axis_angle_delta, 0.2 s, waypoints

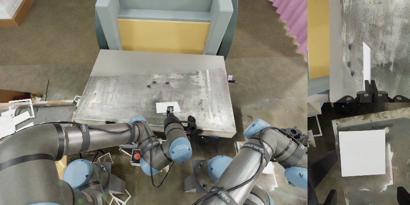R 33 -540 170, 0 -3 -100, -17 -99 3, 88. L 276 -94 206, 78 3 -62, -62 -3 -78, 2. Camera -105 -29 972, 50 1 -87, -2 -100 -2

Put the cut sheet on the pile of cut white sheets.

right position: 0.0 0.0 0.0; rotation: -0.19 0.98 0.04 0.1; gripper: 8.7
left position: 3.1 2.8 -0.3; rotation: -0.01 0.06 1.00 5.9; gripper: 0.0
